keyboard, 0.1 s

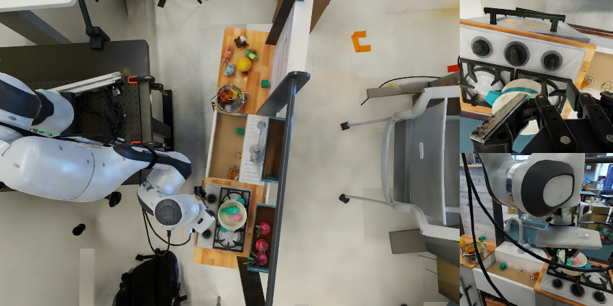R -100 941 -168, 17 98 -12, -4 13 99, 26. Camera 1092, 0 100 4, 100 0 0

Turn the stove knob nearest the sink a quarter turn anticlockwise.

-
